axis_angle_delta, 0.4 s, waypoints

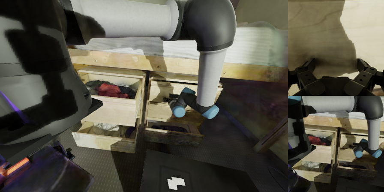R 725 -182 -591, 93 29 -23, 30 -95 -1, 85. Camera -62 -218 -172, 82 31 -48, 39 -92 7

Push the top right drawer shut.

position: 2.2 0.7 -0.7; rotation: -0.43 0.89 0.11 2.4
